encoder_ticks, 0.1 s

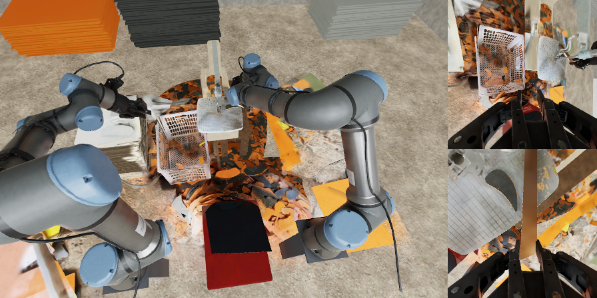R joints -65 -130 -81 -60 87 -28, 704 -225 19, 1 -7 -100, 79 -61 5, 30. L joints -71 -97 -110 -60 56 13, 576 281 195, 22 -52 -83, 1 -85 53, 31. Camera -74 17 934, 50 -6 -86, -13 -99 0
1307,565,1128,1367,3033,1727,30,1235,946,798,1368,2685,2192,31

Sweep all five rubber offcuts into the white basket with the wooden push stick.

1308,563,1125,1371,3033,1727,0,1235,946,798,1368,2685,2192,31
